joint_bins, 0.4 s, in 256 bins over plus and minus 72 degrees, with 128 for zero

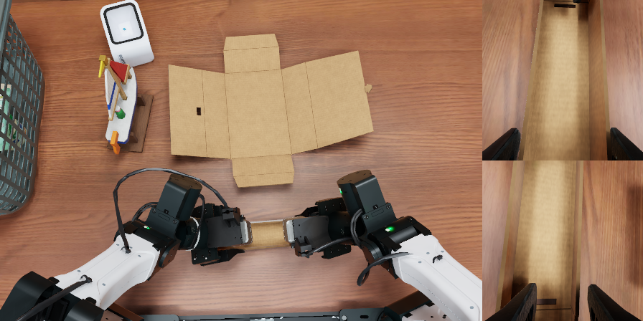R joints 22 69 21 -17 -26 -73, 190 -90 34, 21 57 -80, 95 9 31, 34. L joints -27 81 21 -1 34 47, 174 42 29, 8 -71 -70, -100 -9 -2, 55. Camera 31 32 901, 32 -1 -95, -3 -100 0

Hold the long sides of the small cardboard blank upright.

128 127 128 128 128 128 93 128 129 128 128 128 127 141
